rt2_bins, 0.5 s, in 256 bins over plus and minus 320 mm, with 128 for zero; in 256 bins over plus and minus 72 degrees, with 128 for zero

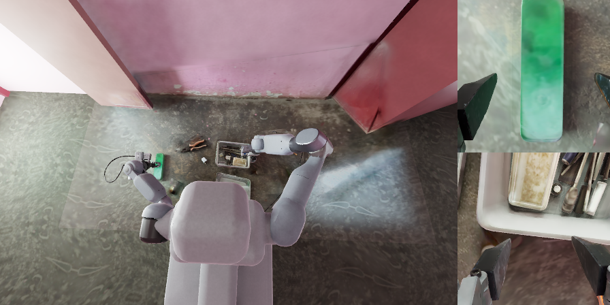R 425 -163 134, 2 8 -100, 99 14 3, 58. L 359 512 114, 33 2 -94, 4 -100 0, 84. Camera 40 -36 1433, 30 2 -95, 4 -100 -1

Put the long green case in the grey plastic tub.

0 120 73 120 119 126 146 110 127 128 111 130 95 126 42
